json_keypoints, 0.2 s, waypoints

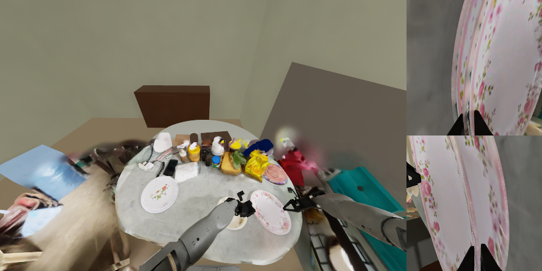R 419 -471 42, -8 82 -57, 5 -57 -82, 5. L 408 -267 32, 6 -79 -60, 5 -60 80, 7. Base. Camera 155 59 880, 77 0 -64, 1 -100 0
{"right": {"points": [428.7, -568.9, 110.5, 418.5, -463.5, 52.6, 419.8, -477.7, 32.0]}, "left": {"points": [400.8, -171.9, 104.1, 409.1, -275.4, 42.4, 407.6, -259.1, 20.8]}, "base": [0.0, 0.0, 0.000]}

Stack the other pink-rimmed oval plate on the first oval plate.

{"right": {"points": [426.9, -571.7, 104.0, 415.7, -469.0, 42.3, 416.8, -480.6, 26.0]}, "left": {"points": [404.1, -174.4, 101.6, 413.7, -275.4, 36.8, 412.7, -263.4, 20.9]}}
